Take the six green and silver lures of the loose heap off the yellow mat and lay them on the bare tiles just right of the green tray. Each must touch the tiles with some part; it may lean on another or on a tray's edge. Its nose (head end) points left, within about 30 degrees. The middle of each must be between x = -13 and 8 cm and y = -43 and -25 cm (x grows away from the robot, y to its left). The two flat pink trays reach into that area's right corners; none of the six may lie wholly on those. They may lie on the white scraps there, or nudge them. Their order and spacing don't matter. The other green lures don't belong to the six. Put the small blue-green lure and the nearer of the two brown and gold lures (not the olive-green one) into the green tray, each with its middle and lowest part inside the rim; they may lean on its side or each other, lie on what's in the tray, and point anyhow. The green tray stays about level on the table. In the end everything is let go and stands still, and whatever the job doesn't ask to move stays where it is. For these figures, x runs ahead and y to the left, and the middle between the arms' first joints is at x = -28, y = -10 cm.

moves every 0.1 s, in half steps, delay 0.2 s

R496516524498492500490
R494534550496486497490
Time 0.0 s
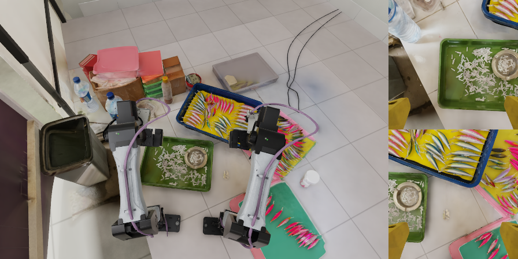C560 R556676340500588547600502496094 L456676344501589545600502495095

R493546568496480497494
R489554579496476497489
R489550581499474496489
R487544581503474496494
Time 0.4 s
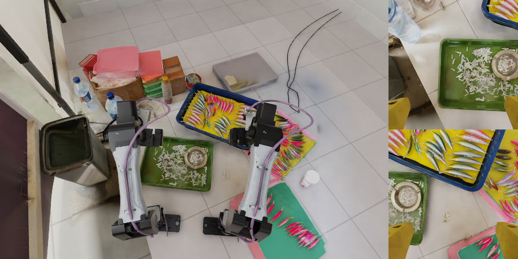C560 R556682346498590543600501501083 L456676344501589545600502495095

R484546583503472496489
R484546585502472498489
R483546582502472498494
R482542584502470498489
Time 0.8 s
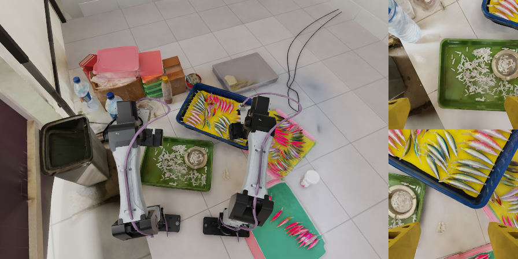C560 R555690357496592540599500512067 L456676344501589545600502495095

R482534586507470497489
R482528586507470497494
R480534586506470499489
R480538586504470499489
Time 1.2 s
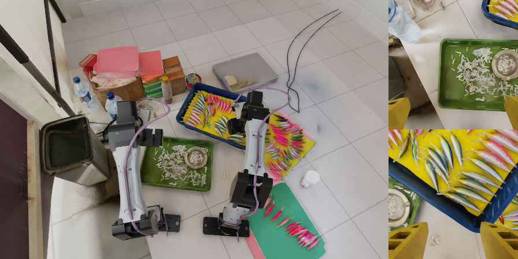C560 R554700368492593536597499524054 L456676344501589545600502495095

R479538582504472499494
R479540582502470498489
R477540581502470498489
R477540577502470498494
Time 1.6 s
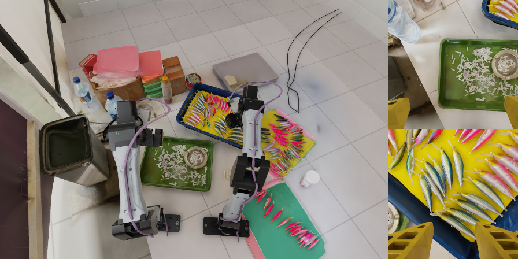C560 R553707381490594534593497536040 L456676344501589545600502495095

R476544571500472500490
R478542563500474500490
R477538555500476500495
R477534539498478502500
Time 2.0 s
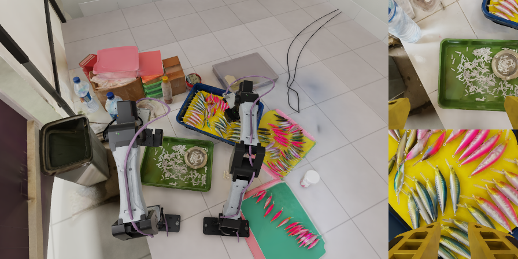C560 R551714393488594533588495546025 L456676344501589545600502495095

R478522521496482501500
R480522513495486503500
R481524507495490503500
R479528507495492505500
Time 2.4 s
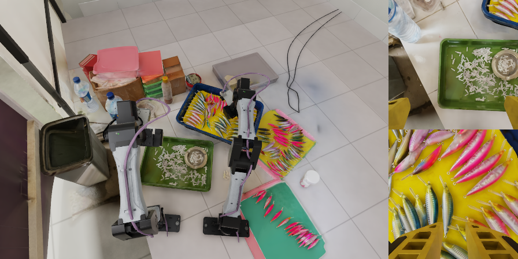C560 R551719400487594533585493553023 L456676344501589545600502495095

R478530509495492505500
R480530511497492506500
R480526513499494504500
R481522515499494504500
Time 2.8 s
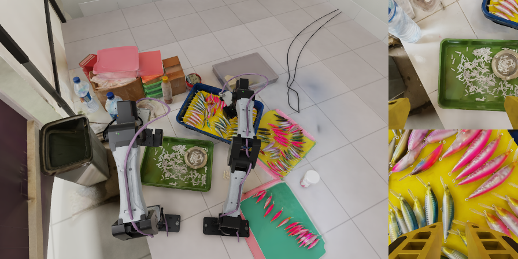C560 R550722401487594531584494555023 L456676344501589545600502495095

R481522515501494504500
R482522511499494504500
R485516508499494504500
R483514505499494504500
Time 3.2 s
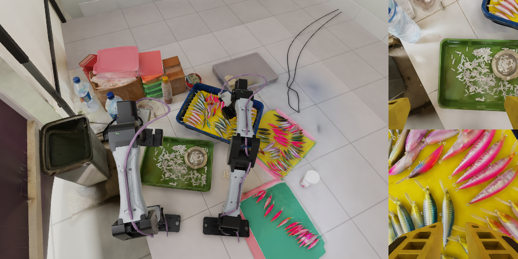C560 R549724402487594531583494555023 L456676344501589545600502495095

R483514503497494504500
R483514503497494504500
R483514503497496504500
R488512502499496504500
R491504503
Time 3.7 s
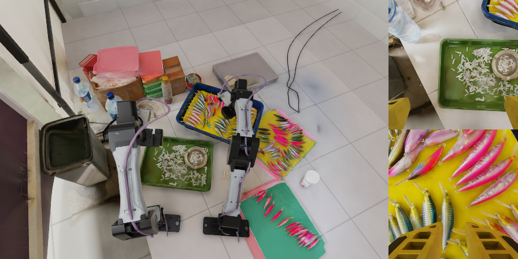C560 R549725403486594531583494556023 L456676344501589545600502495095

R496498501
hold
hold
hold
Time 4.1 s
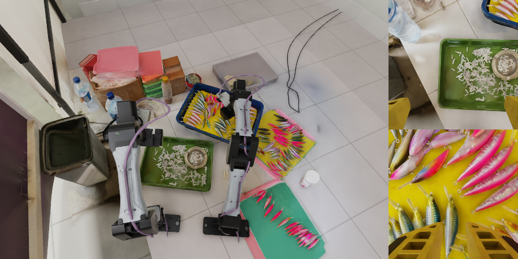C560 R547726403485594530582495557023 L456676344501589545600502495095

hold
hold
hold
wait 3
R502496500
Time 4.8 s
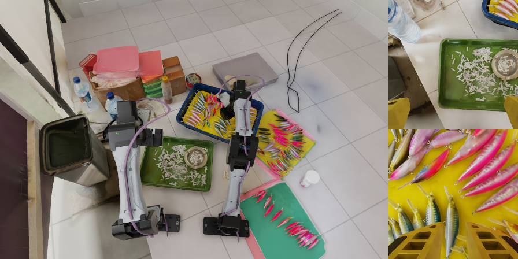C560 R547726403484594530582495557023 L456676344501589545600502495095

R494504509500498500500
R489512518500496498500
R486520524
R484532522500494498500
R490538513
R498538510
R501538506
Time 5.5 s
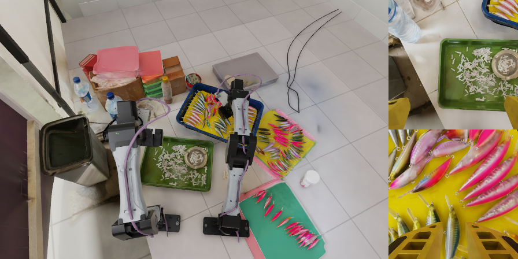C560 R545727406484594531581494559023 L456676344501589545600502495095

R501538504
R503534505
R503532505
R501530504
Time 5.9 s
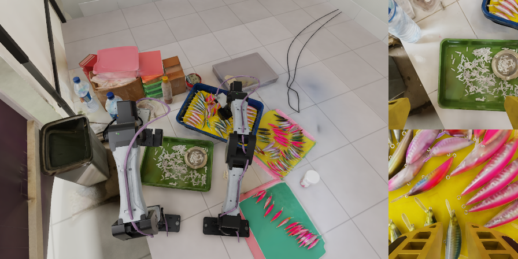C560 R545731406484594531580494560023 L456676344501589545600502495095

R503528505
R501524504
R502526502
R502524498496500499495
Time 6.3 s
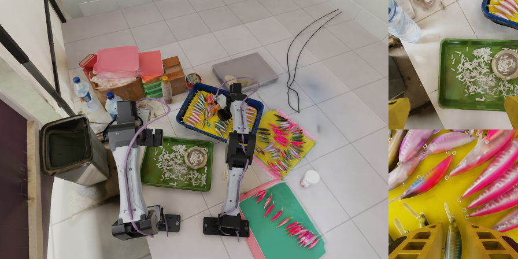C560 R545734407484594531580494560023 L456676344501589545600502495095

R501522494494500499495
R503522494494500499492
R503520494494502497492
R503520494494502497493
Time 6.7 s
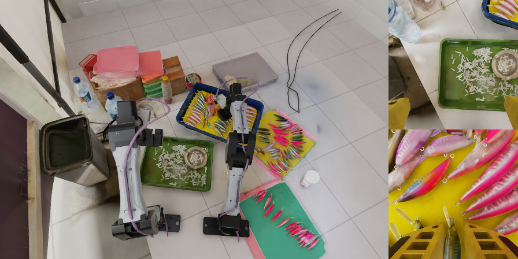C560 R545734407484593532580493560017 L456676344501589545600502495095

R503520494494502497494
R503520494494500497495
R503520494494502497495
R503520494494502499506
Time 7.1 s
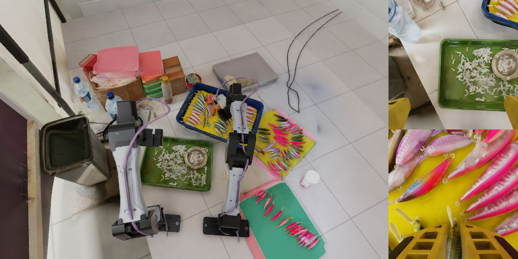C560 R545734407484593532580493560013 L456676344501589545600502495095

R503518494
R501518494
R501518494
R501518494
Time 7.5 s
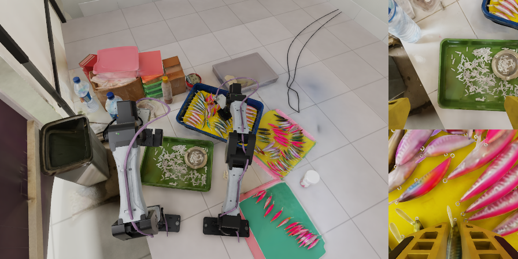C560 R545734407484593532580493560013 L456676344501589545600502495095

R501516496
R501516496
R499516496
R501516496
R501516496
R501516496
R501516496
R501516496
R501500496
R501482496
R503450482496496499500
R505416470498494500500
R505408442500484502500
R508402426506476503500
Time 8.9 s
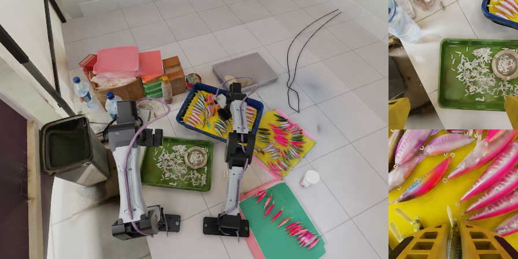C560 R545734406484594529580495560013 L456676344501589545600502495095

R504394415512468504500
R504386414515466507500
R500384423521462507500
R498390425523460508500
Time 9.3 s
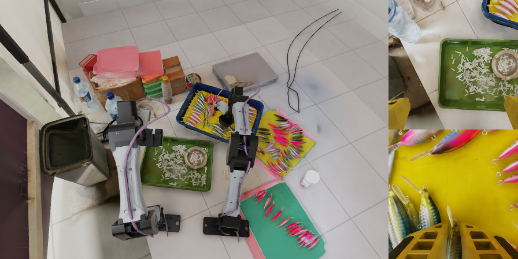C560 R546733393482597518574501568012 L456676344501589545600502495095

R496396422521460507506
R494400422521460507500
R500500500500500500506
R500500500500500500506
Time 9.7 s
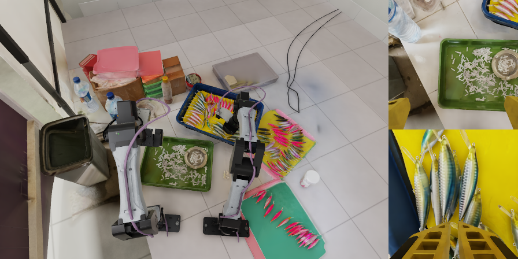C560 R547728381478596515563503578007 L456676344501589545600502495095

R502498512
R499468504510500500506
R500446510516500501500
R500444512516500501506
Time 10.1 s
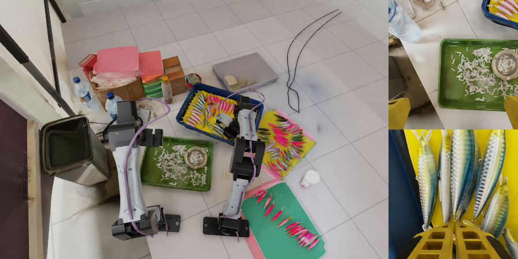C560 R547734377477597507560508580002 L456676344501589545600502495095

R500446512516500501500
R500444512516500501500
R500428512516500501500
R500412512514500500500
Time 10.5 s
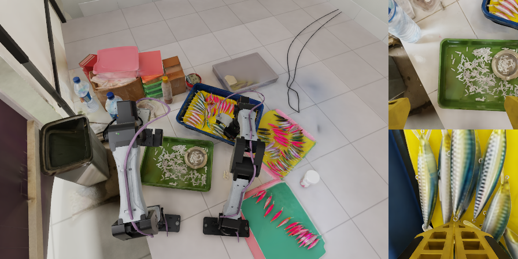C560 R547734376477597507560508580000 L456676344501589545600502495095

R498390512516502499500
R495384507513502496500
R475402516510506491514
R457420529507512485509
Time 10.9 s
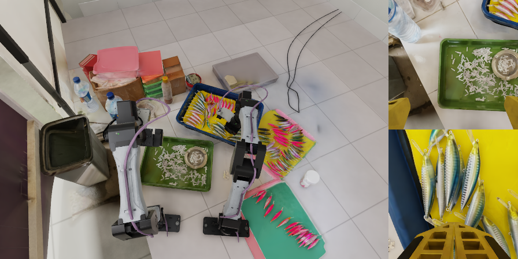C560 R548723380478597514560501580000 L456676344501589545600502495095

R453450527502512486500
R455484529496514487507
R467518531488518488510
R472532532486518488506
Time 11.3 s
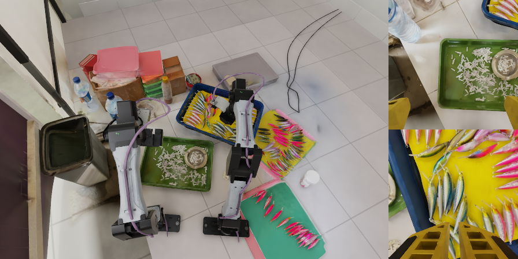C560 R541707385484596524560490579011 L456676344501589545600502495095

R475528528490516488500
R484518514491512490500
R494518509495510493500
R501524508495508495500
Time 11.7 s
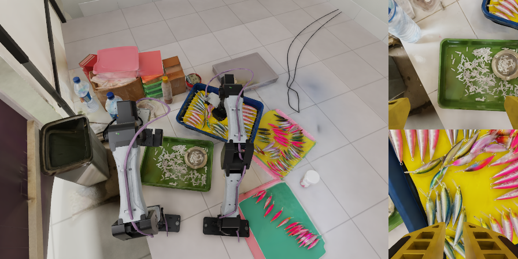C560 R535710390491597521564489576018 L456676344501589545600502495095

R500532510495508495500
R498536512494506497500
R493538515496504497500
R493538517
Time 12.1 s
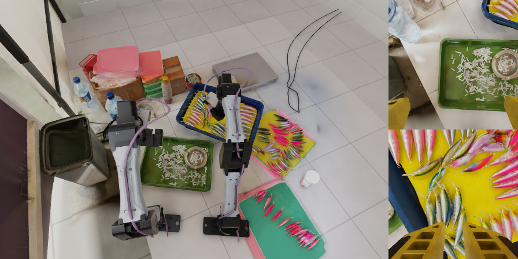C560 R535710391494598521566488574018 L456676344501589545600502495095

R493538517
R495536515
R498532514
R498526512
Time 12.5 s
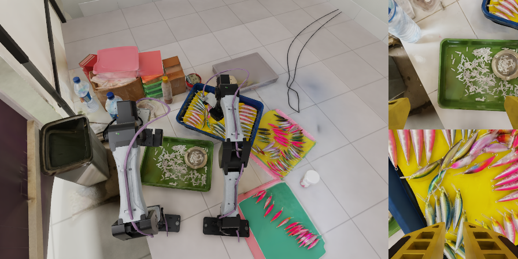C560 R534712392494598520566488574018 L456676344501589545600502495095

R498526510
R498524510
R498524510
R499522508
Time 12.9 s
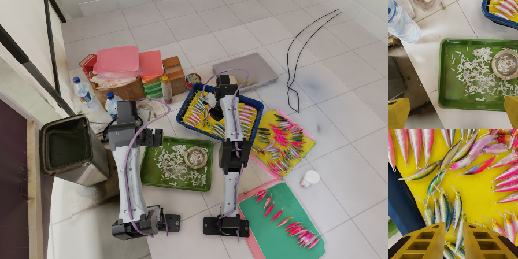C560 R534713392495598521566488574018 L456676344501589545600502495095

R499512506
hold
R500496500
R500496500
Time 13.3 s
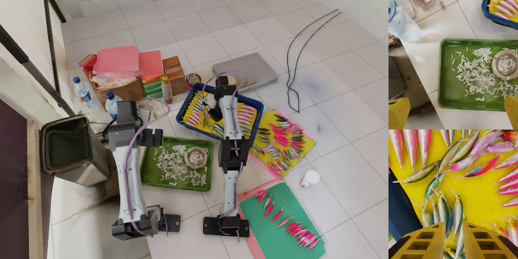C560 R534716393495598519567489574018 L456676344501589545600502495095

hold
R498496498
R500496498
R500496498
R500496498
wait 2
R506510503498504498507
R509520506496506497507
R511528508494508497500
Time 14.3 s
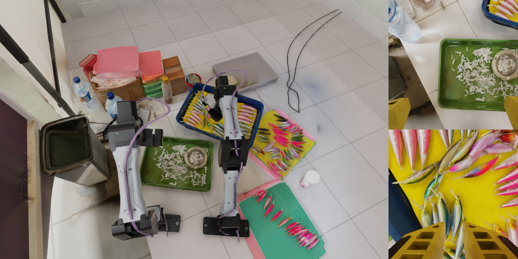C560 R534716394495598519567489573019 L456676344501589545600502495095

R511532510494508497500
R511534510494506499500
R508526511
R506522511
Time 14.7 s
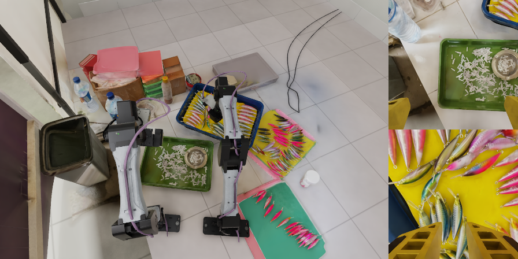C560 R535719394497598517569490572024 L456676344501589545600502495095

R506522513
R506528511
R507526507
R507522507
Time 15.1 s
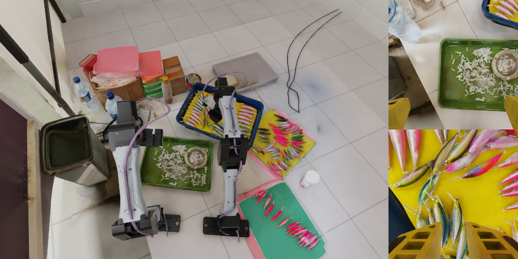C560 R535721395497599517569490572024 L456676344501589545600502495095

R507514507
R507514505
R507514505
R508514503
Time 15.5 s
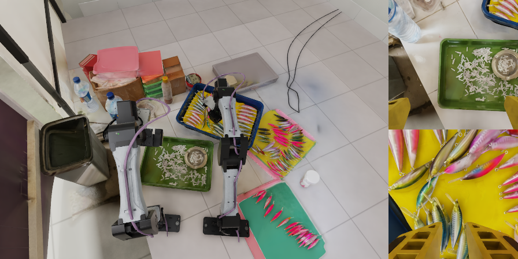C560 R535723395497598517569490572024 L456676344501589545600502495095

R506514503
R502510502
R502506500
hold
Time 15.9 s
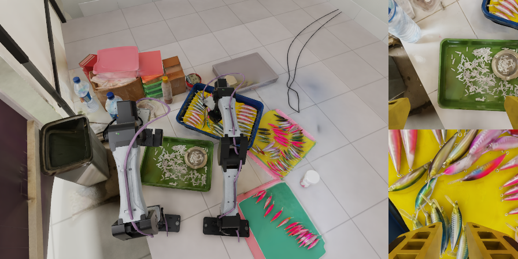C560 R535724395497599517569490571024 L456676344501589545600502495095

R502496500
R502496500
R502496500
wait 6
R503506507498498502500
R506514511495494505500
R508524513493492505500
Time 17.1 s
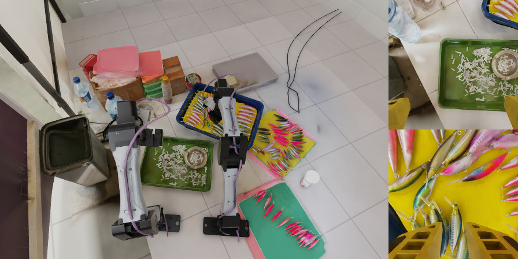C560 R535724396497599516569490571024 L456676344501589545600502495095

R505534505489490506500
R497536495489490506500
R491530490491490505500
R489520490495492505500
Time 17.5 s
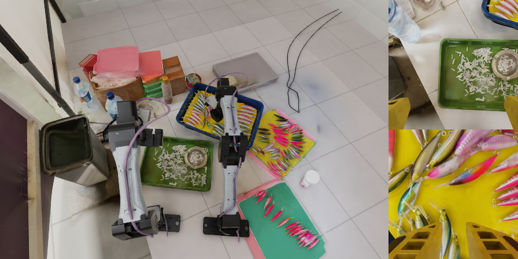C560 R537727399496599515570491571024 L456676344501589545600502495095

R489522490495494505500
R488520496499494504500
R490514500501494504500
R492512501503494505500
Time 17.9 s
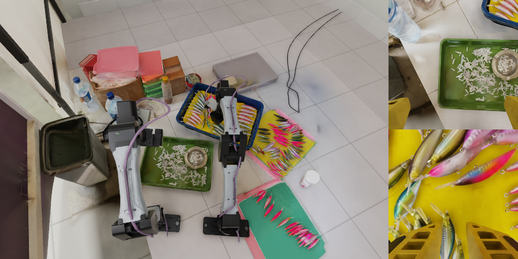C560 R537731398496599511569495572024 L456676344501589545600502495095

R491500503505494505500
R491496503506494503500
R492494501504494503500
R492494501504494503500
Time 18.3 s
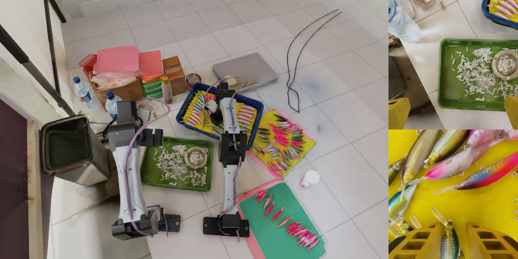C560 R537735398495599511569496573024 L456676344501589545600502495095

R492494501504494503500
R492494501504494503500
R492494501504494503500
R492494501504496503500
R494494501
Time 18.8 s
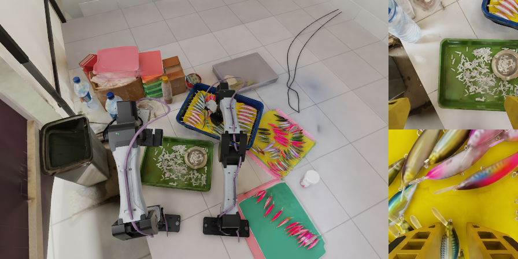C560 R537735398495599511568495573024 L456676344501589545600502495095

R494494501
R496496501
R496496499
R498496498
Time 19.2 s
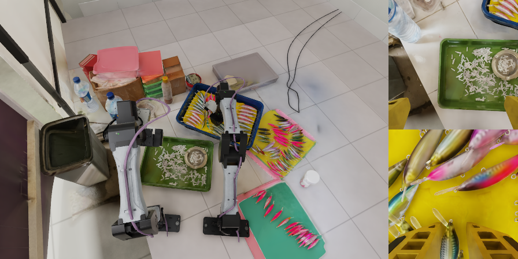C560 R537734398495599512567495574024 L456676344501589545600502495095

R500496498
R500496498
R500496498
R500496498
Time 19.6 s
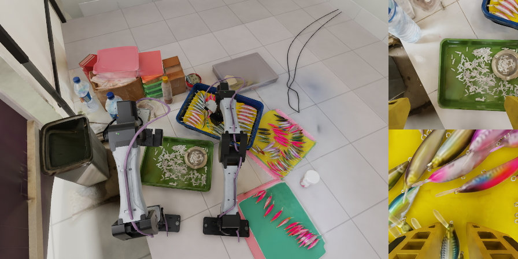C560 R537734398494599513567495574024 L456676344501589545600502495095

R500496498
R500496498
R500496498
R502496498
R502496498500500500495
R502496500500500500495
R500496500500500500492
R500496502500500500492
R500496502502500500492
R501496504502500500494
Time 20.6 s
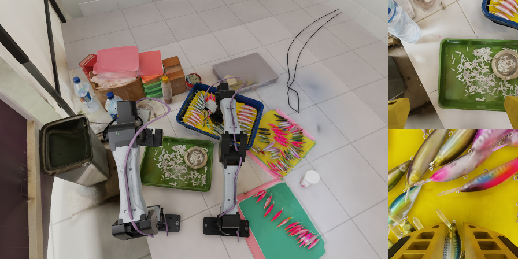C560 R536734397493599512567496574016 L456676344501589545600502495095

R502500502500500500494
R500500502500500500495
R500500502500500500506
R500504500
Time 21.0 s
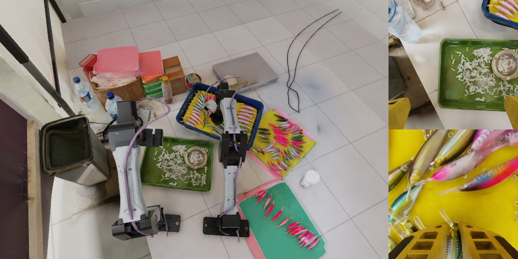C560 R536734397493599512567496574013 L456676344501589545600502495095

R500506500
R500506500
R500506500
R500504500
R500504500
R500506500
R500508500
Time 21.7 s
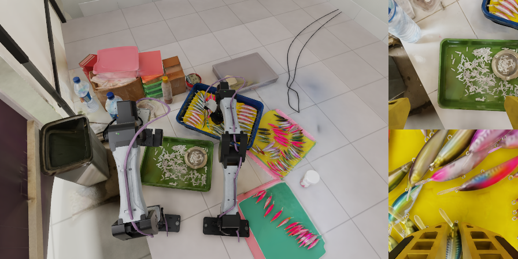C560 R536733398493599513567495574013 L456676344501589545600502495095

R500508498
R500508498
R500508498
R500508498
R500508498
R502484500
R504460503500500498500
R504422503509502497500
R505398495515502494500
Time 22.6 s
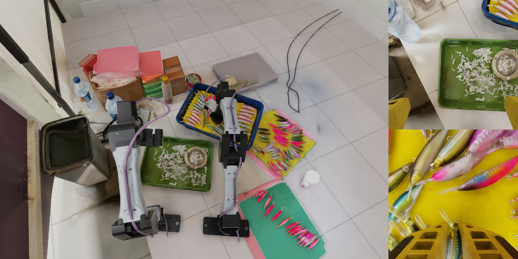C560 R536732398493599513567495574013 L456676344501589545600502495095

R506426487509502495500
R506442487507502495500
R507448493509502495500
R507454497509502495500
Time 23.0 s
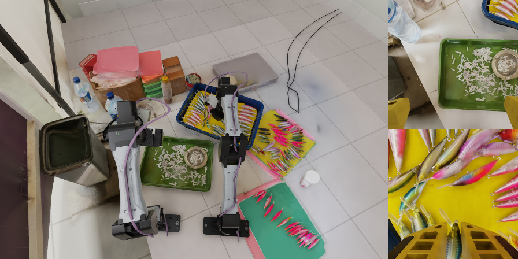C560 R536724399494599516567492574013 L456676344501589545600502495095

R508454499509502495500
R506454499509502495500
R506458501509502497500
R504472499506502499500
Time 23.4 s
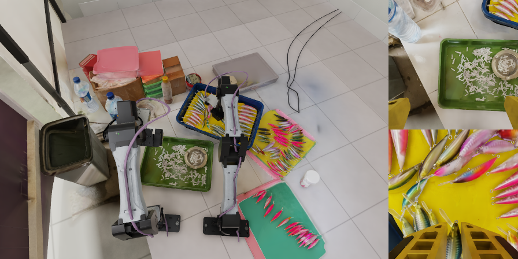C560 R537722398494599516567492574013 L456676344501589545600502495095

R502490498
R500504500
R500514500
R500516502
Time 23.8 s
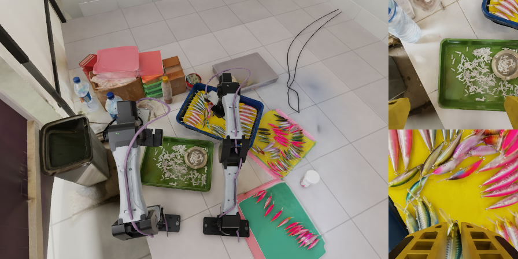C560 R537716398495598521567488573013 L456676344501589545600502495095

R500516502
R499510504
R499506506
R499504504
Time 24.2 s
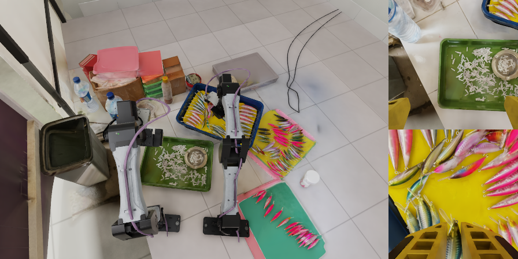C560 R537717398495598520568489573013 L456676344501589545600502495095

R499504504
R500504502
R500504502
R500504502
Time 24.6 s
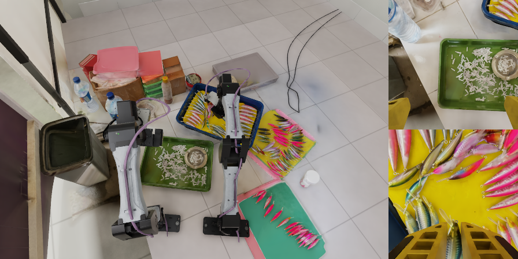C560 R537717398495598520568488573013 L456676344501589545600502495095

R505500472498490502500
R509496443496480501500
R512488415495470503500
R510460441507472505500
R510448449513470506500
R507458444511466506500
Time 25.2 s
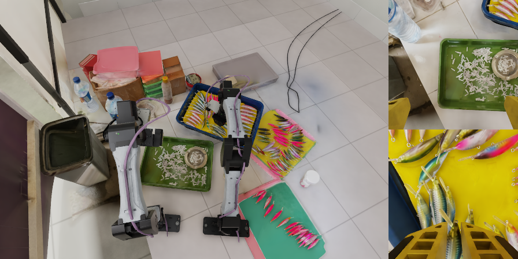C560 R539722388494599511563495578013 L456676344501589545600502495095

R507474420501462506500
R505478434501468506500
R505478434501468506500
R504482426501466506500
